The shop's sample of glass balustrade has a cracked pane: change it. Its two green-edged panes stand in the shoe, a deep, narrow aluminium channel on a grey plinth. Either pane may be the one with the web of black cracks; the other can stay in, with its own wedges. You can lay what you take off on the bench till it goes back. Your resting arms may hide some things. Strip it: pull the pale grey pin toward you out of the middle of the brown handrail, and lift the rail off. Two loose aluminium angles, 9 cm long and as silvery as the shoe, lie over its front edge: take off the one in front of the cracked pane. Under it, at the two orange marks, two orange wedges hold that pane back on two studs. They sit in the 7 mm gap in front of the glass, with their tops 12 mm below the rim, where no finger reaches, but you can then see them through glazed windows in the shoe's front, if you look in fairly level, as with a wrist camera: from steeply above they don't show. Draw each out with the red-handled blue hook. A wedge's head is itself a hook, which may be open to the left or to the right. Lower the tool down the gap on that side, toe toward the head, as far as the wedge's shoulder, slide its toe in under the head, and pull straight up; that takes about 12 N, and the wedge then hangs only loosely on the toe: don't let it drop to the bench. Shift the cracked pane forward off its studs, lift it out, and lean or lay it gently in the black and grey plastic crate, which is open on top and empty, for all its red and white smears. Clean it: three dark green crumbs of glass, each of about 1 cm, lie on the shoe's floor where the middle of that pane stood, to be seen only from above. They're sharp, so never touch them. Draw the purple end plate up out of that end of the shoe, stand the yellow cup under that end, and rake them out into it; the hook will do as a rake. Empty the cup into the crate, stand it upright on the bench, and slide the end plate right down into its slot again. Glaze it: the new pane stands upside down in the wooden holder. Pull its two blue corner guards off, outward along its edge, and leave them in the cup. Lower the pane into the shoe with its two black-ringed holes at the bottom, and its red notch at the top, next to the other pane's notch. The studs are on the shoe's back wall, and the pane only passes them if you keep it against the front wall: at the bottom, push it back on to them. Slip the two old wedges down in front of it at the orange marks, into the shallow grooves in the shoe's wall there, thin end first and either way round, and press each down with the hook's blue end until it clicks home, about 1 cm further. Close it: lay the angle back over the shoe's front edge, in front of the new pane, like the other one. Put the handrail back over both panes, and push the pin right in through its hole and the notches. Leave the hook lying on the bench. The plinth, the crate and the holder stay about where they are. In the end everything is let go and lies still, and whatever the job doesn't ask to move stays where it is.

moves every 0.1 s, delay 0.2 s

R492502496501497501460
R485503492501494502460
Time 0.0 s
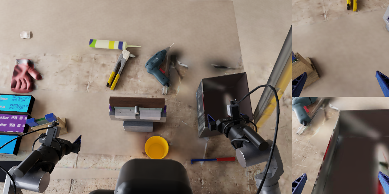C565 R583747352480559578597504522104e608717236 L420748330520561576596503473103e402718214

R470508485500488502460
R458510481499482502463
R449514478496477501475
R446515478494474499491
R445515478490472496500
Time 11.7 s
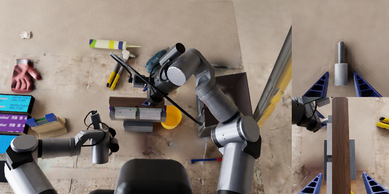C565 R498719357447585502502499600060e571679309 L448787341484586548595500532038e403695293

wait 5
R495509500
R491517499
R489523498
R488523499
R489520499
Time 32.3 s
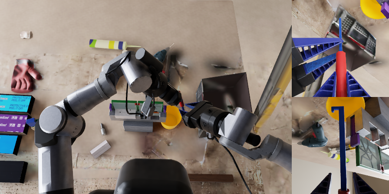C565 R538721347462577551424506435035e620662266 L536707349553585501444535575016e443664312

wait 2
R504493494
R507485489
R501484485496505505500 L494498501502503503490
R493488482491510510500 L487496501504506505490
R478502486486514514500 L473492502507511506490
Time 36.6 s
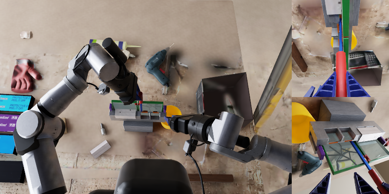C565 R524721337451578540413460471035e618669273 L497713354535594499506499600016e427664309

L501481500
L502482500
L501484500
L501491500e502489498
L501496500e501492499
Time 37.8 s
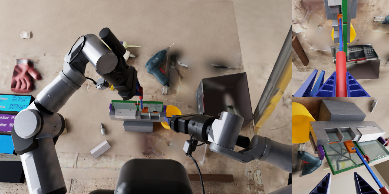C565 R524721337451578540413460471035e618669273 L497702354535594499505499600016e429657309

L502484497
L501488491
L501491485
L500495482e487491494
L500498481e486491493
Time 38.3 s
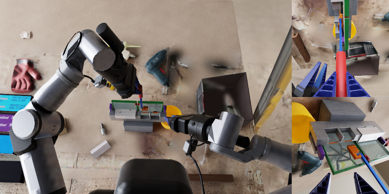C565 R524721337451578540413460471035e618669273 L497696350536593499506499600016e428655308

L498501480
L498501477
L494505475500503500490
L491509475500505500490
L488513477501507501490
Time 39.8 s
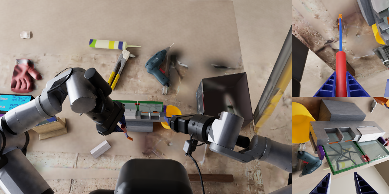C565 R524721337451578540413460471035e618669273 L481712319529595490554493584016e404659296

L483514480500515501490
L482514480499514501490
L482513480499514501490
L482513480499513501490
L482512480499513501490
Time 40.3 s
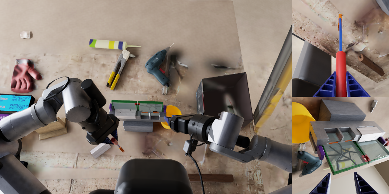C565 R524721337451578540413460471035e618669273 L471719309523596483575493566016e398662292

L481512479498512500490
L482512479498512500490
L482513479497512501490
L482512479497512501490
L482513479497511501490
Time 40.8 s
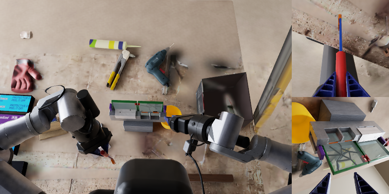C565 R524721337451578540413460471035e618669273 L461726298517595475589496545016e393664286

L482514479497511501490
L487516482496511501490
L493518485495511501490
L504518493497507500490
L511517500e508507511
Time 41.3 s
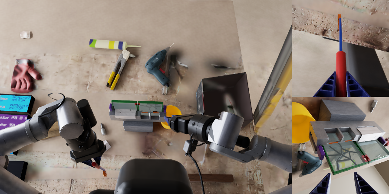C565 R524721337451578540413460471035e618669273 L455735289511594466596499527016e392667285

L515516503e510506512
L515515504
L517513504
L518511504
L519508505
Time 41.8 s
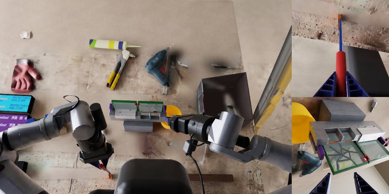C565 R524721337451578540413460471035e618669273 L463742291510593466597499526016e397672292

L519507505
L517501508
L515495510
L508485513
L503477515
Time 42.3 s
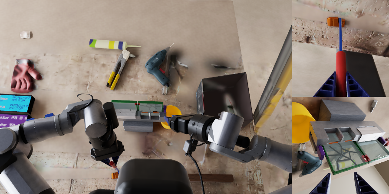C565 R524721337451578540413460471035e618669273 L471743295510593466597499526016e403674298

L502478515
L502482512
L501490506
L501496501e500494500
Le500495500
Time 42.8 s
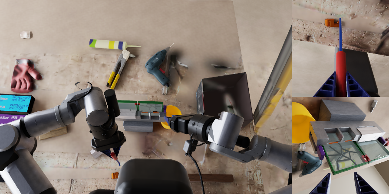C565 R524721337451578540413460471035e618669273 L471735301511593466596499526016e406671300

hold
hold
hold
R499504498503497501500 L505500503499495499490
R498507497507494502500 L510501507498490498490
R498517491512488502500 L520502516497482496490
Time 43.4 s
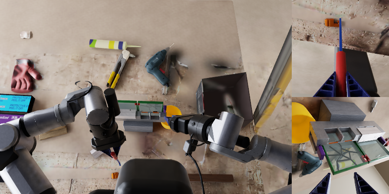C565 R523721337449576541414460468035e618669271 L472734301512593466596498529016e406670300

R495523488517483503500 L530502522496476495490
R495530484518481504500 L537503527495472494490
R494532483520480504500 L541503530495469493490
R497531486518483504500 L540503531495469493490
R497529487515485504500 L539503530495471493490
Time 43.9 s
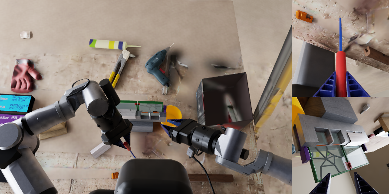C565 R519731332431557545433474430035e622673264 L489735313536589471572493569016e408673301

R497527489516485504500 L532503524496475494490
R496526489517484503500 L525503519497480496490
R497525490515485502500 L516502511498487497490
R498521492514486502500 L510502506498491498490
R499514495511490502500 L504502502499495499490
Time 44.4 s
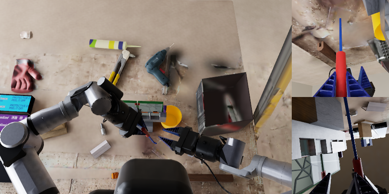C565 R516745325413537534462497408035e620679268 L504736326555582485535493593016e409677302

R501510498507494501500 Le500506499
R501505500503497501500
R501502501
hold
hold
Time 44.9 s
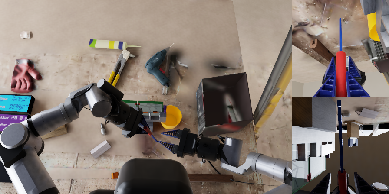C565 R516748324410532530470505405035e617684272 L505737326556582487532493594016e409678301

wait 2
R492503502500500499500
R485505505
R481504507
R482505508501500499500
R485505507
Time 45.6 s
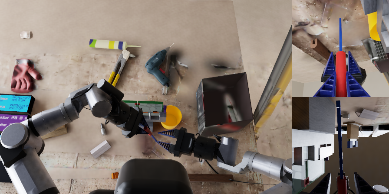C565 R511750325410533530470505405035e616686274 L505737326556582486533494594016e409678301

R488504506
R494502504500500500465
R499500502500500500465
R500500501500500500480
hold
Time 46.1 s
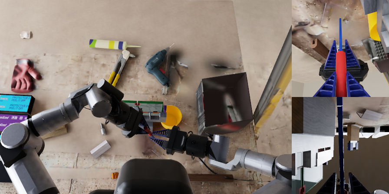C565 R506752327410533530471506405005e613690277 L505737326556582486533494594016e409678301

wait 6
L500500500500500500520
L500500500500500500520
L500500500500500500516
hold
hold
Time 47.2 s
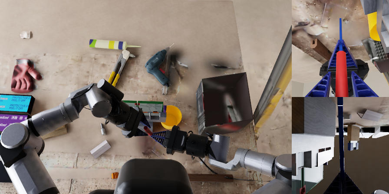C565 R506752327410533530471506405005e613690277 L505737326556582486533494594034e408678301

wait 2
L494491502
L488482503
R501496502497503504496 L485476508498491497500
R501492503495505509496 L484475510495483493500
R504481506491507517496 L491484509492477490500
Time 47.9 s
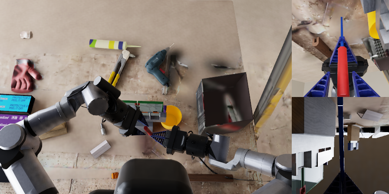C565 R506751328410530531468502405005e613691276 L500729328560580489524496597035e403676297

R507472511487509522496 L498491508490472488500
R510466514485510524496 L502494507490472487500
R510463513484509527496 L504494508490473487500
R511463512484508527496 L505493508489474486500
R512464512484506527496 L506493509488474485500e488502485
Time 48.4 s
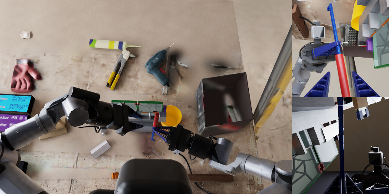C565 R509735333408503540461465415005e614695273 L500723333576564509478512597035e393674288

R512463511484504528496 L507490512487476484500e493503490
R512466510484503528496 L509485513486478482500
R512468509484502528496 L507482517483482481500
R511468508483500528496 L507479518482486480500
R511469508484499528496 L503475525479488479500
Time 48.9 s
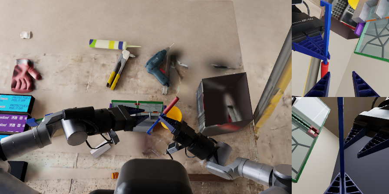C565 R515717339418473551485425435005e613700270 L505716340585544529451548572035e389677283

R511470508485498528496 L501474524477493479500
R511473507485496529496 L495473527475496479500
R511474507486496529496 L491473528474498480500
R510476507486495529496 L486477527478499484500
R510477506487494530496e493507505 L485482523482500487500
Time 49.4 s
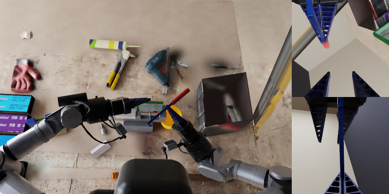C565 R521702344436451559532413462005e610704270 L505702351595521525471589535035e392688284

R510480506488493529496e492507505 L488489516487500491500
R508481505488492529496 L491494510492500494500
R509482505489492530496 L495498505496500497500
R508484504490491530496 L498500503
R508486505490491529496
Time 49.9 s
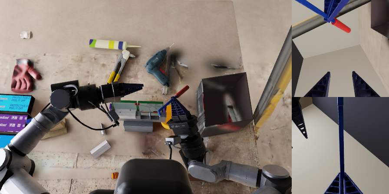C565 R526692347459437566578439490005e606709272 L500696358597511520486598516035e395694286

R508487505491491530496
R507489505492490530496
R506491505492490530496
R506492505492491530496
R505494505493491531496
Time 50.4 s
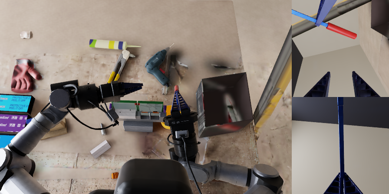C565 R529686350483434573599490514005e600715273 L500696358597511520486598516035e395694286

R504496505494490531496
R504498505494490531496
R504500505494491531496
R502501505494491531496
R501504505494491531496
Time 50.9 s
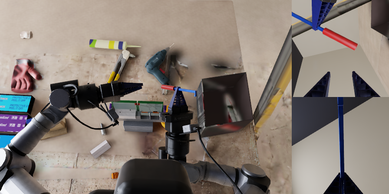C565 R531685353506441581582548529005e591722274 L500696358597511520486598515035e395694286

R500506505494492531496
R498510506493493531496e476516494
R497511506493492531496
R495515507493493530496
R493517507492494530496
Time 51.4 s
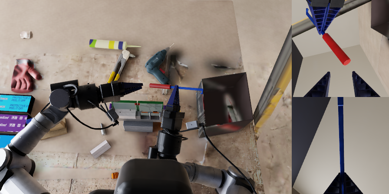C565 R530689356521461590535589530005e579729273 L500696358597511520486598515035e395694286

R492520507492494526496
R493519506492495522496
R495514504494497516496
R497507502496498511496
R499504501497499505496
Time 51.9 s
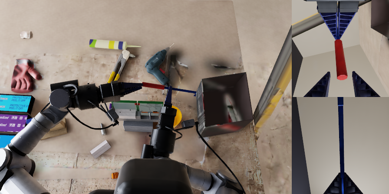C565 R525698360524484596491598518005e570733271 L500696358597511520486598515035e395694286

hold
hold
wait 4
L508501500500499500500
L516501500500497500500
L521501498
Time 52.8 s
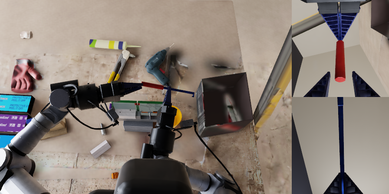C565 R525699360524488596486598515005e568734270 L501696359597511522486598515035e396694286

L521501499501500500500
L518501501
L515501501
L507501501500500500465
L502501500500500500465
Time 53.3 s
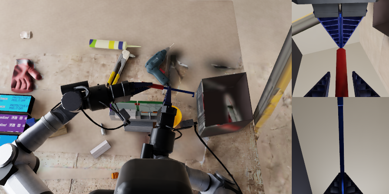C565 R525699360524488596486598515005e568734270 L510697359597510524486598515035e399694289

L500501500500500500479
L500500500500500500485
L500500500500500500485
L500500500500500500485
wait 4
R500500500500500500532
R500500500500500500532
R500500500500500500522
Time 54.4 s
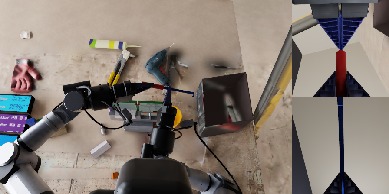C565 R525699360524488596486598515014e568734270 L511697359597510524486598515016e400694290

R500500500500500500505
hold
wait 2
R497502489
R495503478
R485508476501492494500 L503502497504503504490
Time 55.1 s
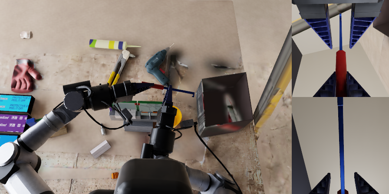C565 R525699357524488596487598516036e573733268 L511697359597510524486598515016e400693291

R477512480502484488500 L505504494507506508490
R484524483500479482500 L509505490513511515490
R490533485499476477500 L510507489517516521490
R500541475496479474500 L509504490519518521490
R506545465495481472500 L508503493520519521490
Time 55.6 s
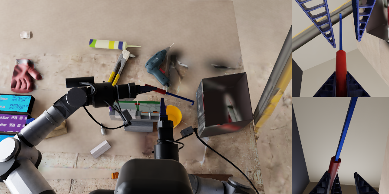C565 R517709348491485598507598516036e588728263 L514700355595528511470589535016e404687296

R508546460493485472500 L507503494519520521490
R509545459492490472500 L506500495519521520490
R505538463493492478500 L504500496518521520490
R504532470494494482500 L503499496518521519490
R503522480496496488500 L503499496519522519490
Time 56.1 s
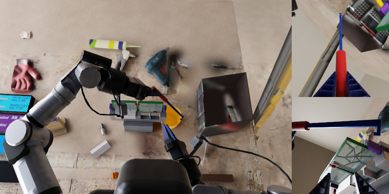C565 R521732329465508593551585512036e612711255 L517702351578563493463554576016e418673306

R501515487497497494500e504497490 L503500496519522519490
R500508494499498497500e502499493 L504499496519522519490
R501502499 L504500495519522519490
L504503497518520517490
L504506500516517514490
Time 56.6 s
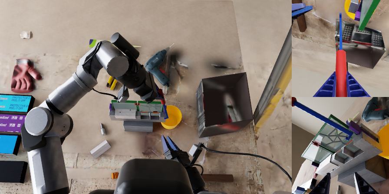C565 R521739323462516591560579511036e614709251 L519703349546588493490513599016e436661311

L502510507509509508490
L501512512502502502490
L498508510
L499503503
hold
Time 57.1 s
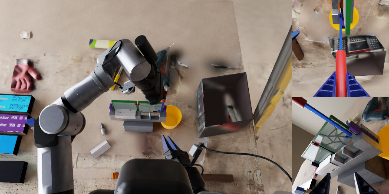C565 R521739323462516591560579511036e614708251 L520707352534594500504498600016e445657311

hold
L499504502500501499490
L498508503500502498490
L497510502
L499510501
L500512500
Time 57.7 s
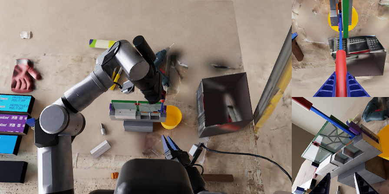C565 R521739323462516591560579512036e614708251 L520710352536593500505498600016e445659311

L499515500
L498515501
L498513501
L499508501
L499503500
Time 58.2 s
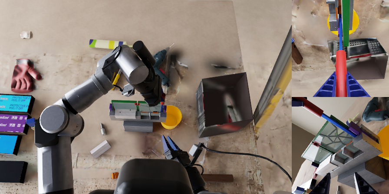C565 R521739323462516591560579512036e614708251 L520717353536593500506498600016e443662312

L496500501499500500490
L493500501
L491500501
L492499501
L495500500
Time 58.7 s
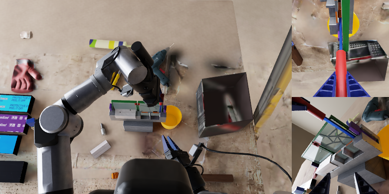C565 R521739323462516591560579512036e614708251 L518717353536593499505499600016e442663312

L498500500
L499495500
L499490500
L500487499
L500487499
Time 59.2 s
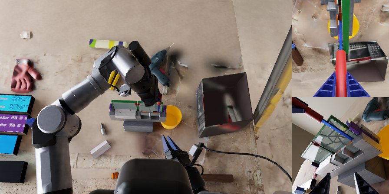C565 R521739323462516591560579512036e614708251 L517716353536593499506499600016e441662312

L500485500
L501483500
L500482500
L500481500
L501482500
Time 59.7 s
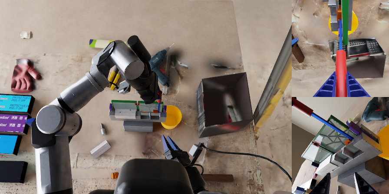C565 R521739323462516591560579512036e614708251 L516709353536593499505499600016e442659311

L501484500
L500491499
L500496499
L500499499
hold
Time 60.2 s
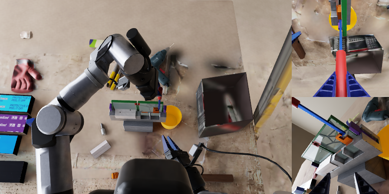C565 R521739323462516591560579512036e614708251 L516703353536593499506499600016e445655310

hold
L500493500
L501487500
L502484498
L501484497
L500488491
L500491486
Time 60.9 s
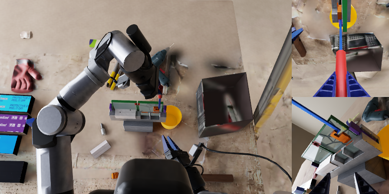C565 R521739323462516591560579512036e614708251 L517698352536593499506499600016e445653310

L500495482
L499498481
L497500479500503501490
L496499478501504501490
L491502476502509501490
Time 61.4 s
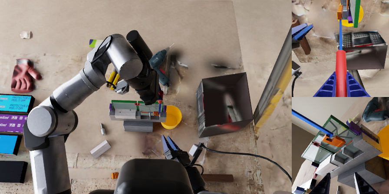C565 R521739323462516591560579512036e614708251 L516695343535594498507499600016e439652309

L486505476502514502490
L484511477502515502490
L485514478503516501490
L486516479502517500490
L487517479502518500490e483505497
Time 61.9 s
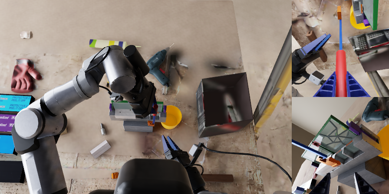C565 R521739323462516591560579512036e614708251 L509700330532595494533495594016e430654308

L487518479502518499490e483505497
L487519479502517500490
L488519478502517500490
L489518478502518499490
L488518479501518499490
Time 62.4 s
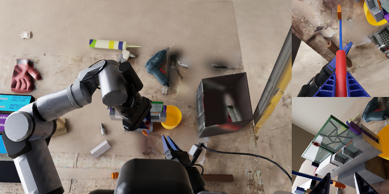C565 R521739323462516591560579512036e614708251 L504708320530595488560491580016e423658307

L488518479500518500490
L488518479500518500490
L487518478500518500490
L487517478499518501490
L487516478499518501490
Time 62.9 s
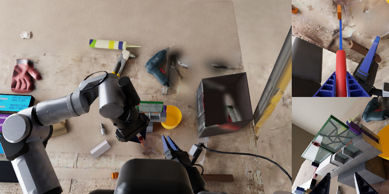C565 R521739323462516591560579512036e614708251 L498718309525595480583490555016e419663306

L487517477499518501490
L486517476498518502490
L486516476498518503490
L486515477498517503490
L485514477498517503490
